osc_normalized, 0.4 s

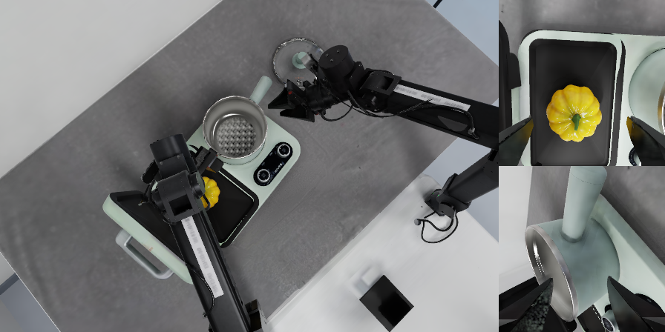R 455 -110 148, 47 65 -60, -47 -39 -79, 50. L 449 158 168, 20 -3 -98, 22 -97 8, 87. Camera 303 122 909, 12 -12 -99, -66 -75 0

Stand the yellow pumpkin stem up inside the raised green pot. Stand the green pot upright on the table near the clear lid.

[0.094, -0.041, -0.036, 0.089, 0.050, -0.123, -0.24, 0.000, 0.000, 0.000, 0.000, 0.000, 0.000, -1.00]
